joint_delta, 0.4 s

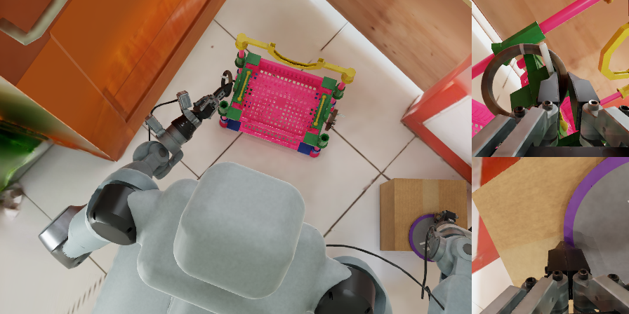R joints -108 39 48 106 143 2 42, 292 -480 182, 41 -1 -91, -91 0 -41, 0. L joints 84 -65 -15 -77 -80 -10 45, 413 178 228, 90 -42 6, -25 -42 87, 10. Camera 1 -3 1792, 15 6 -99, 37 -93 0

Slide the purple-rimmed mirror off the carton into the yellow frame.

R360611594529437412312529 L500500500500500500500490
